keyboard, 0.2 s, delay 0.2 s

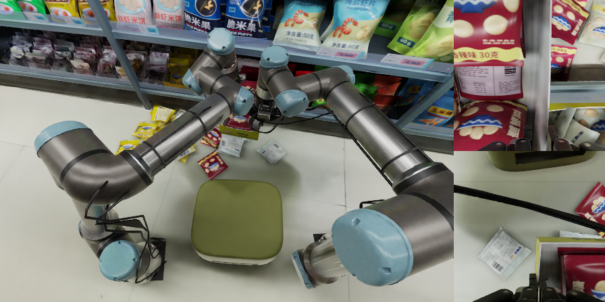R 119 736 511, 0 100 0, -98 0 22, 4. L 1 701 686, 9 92 38, -97 0 23, 18. Camera 1003, -2 89 46, 100 2 0

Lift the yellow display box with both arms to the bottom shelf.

R> x1 L> a1 r10 s4 x1
